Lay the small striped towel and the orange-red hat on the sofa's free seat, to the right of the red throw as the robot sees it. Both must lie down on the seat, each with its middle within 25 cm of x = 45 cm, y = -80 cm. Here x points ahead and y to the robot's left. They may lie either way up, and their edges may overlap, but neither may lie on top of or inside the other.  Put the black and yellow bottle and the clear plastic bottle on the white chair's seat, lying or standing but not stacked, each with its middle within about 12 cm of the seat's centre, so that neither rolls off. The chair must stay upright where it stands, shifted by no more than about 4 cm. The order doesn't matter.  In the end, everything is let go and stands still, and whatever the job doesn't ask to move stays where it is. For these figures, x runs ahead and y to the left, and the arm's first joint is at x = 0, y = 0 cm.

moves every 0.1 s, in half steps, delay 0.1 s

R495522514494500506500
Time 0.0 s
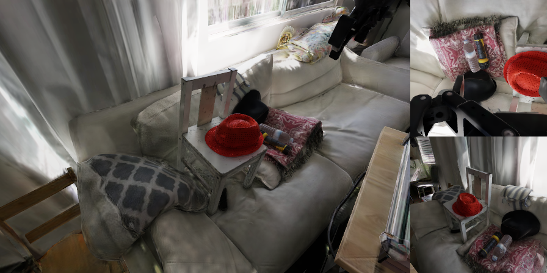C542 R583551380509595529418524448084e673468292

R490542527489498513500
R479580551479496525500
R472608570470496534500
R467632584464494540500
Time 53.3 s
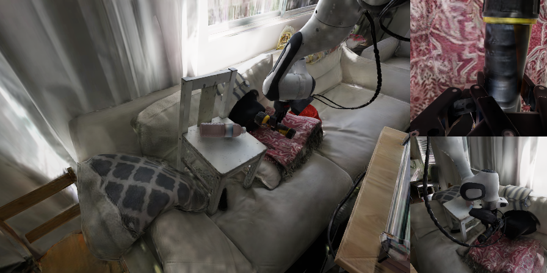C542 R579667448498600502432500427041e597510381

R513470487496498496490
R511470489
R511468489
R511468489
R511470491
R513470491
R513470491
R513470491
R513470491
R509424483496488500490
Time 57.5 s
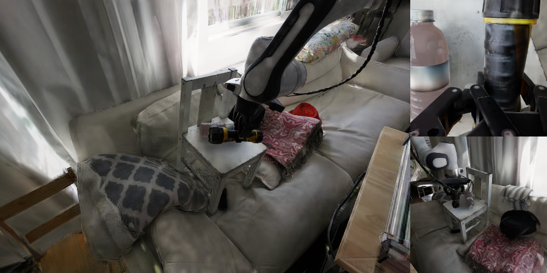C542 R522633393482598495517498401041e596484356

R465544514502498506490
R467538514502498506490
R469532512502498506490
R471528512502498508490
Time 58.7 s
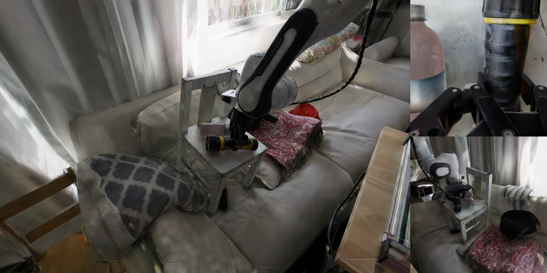C542 R520644394482598496517499402041e591492359

R477504509500500506490
R479506509500500506490
R479506509500500506490
R479506509500500506490
R479506509500500506490
R479506509500500506490
R483506509
R488504507
R494504502
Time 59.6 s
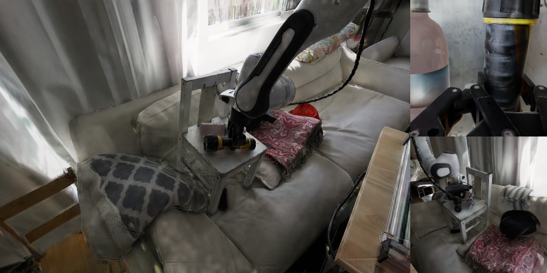C542 R517644395480598496518499402041e590493360

hold
hold
hold
hold
R498498498500500502520
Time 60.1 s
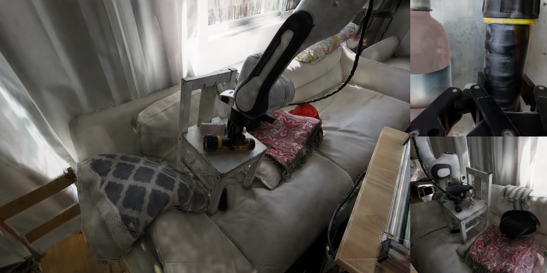C542 R517644395480598496518500402041e590493360

R498500498500500502520
R500500500500500500520
R502502498500500500514
R508504498500500498505
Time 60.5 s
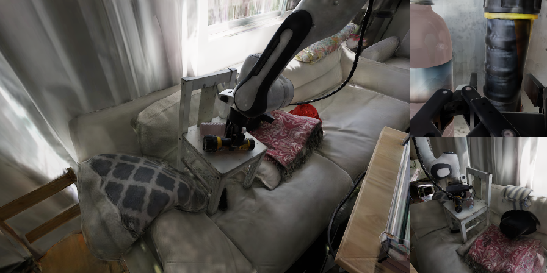C542 R516644395478597497518500402061e590493360

R510506495
R512506495
R512506495
R512506495
R512506495
R512506495
R512506495
R512506495
R510506495
R508504496
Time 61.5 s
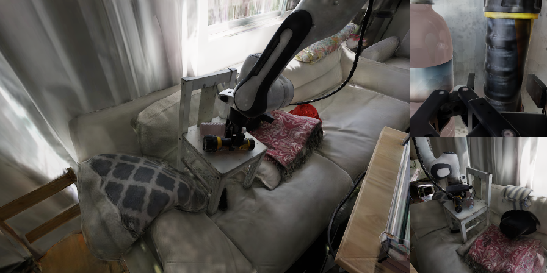C542 R516644395478598496518500402061e590493360

R506502498
R504502500
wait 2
R508472502
R514446503
R529400510
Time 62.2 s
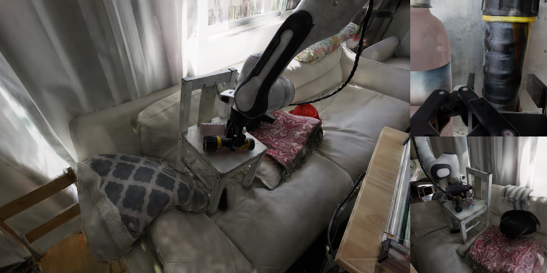C542 R517644395478598496518500402061e591492360

R545360515
R571354542496514502500
R592362569494528506500
R612394593493540510507
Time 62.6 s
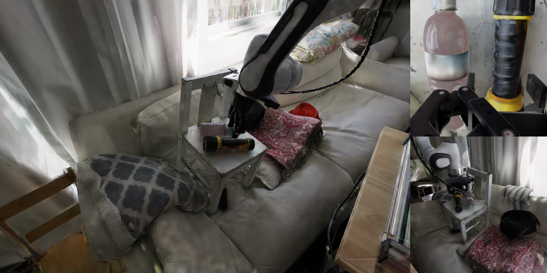C542 R521626402475597499511502401061e600482358

R623426611493546512507
R621446617491548515509
R611454617491548517500e582474535
R601456616493546516507
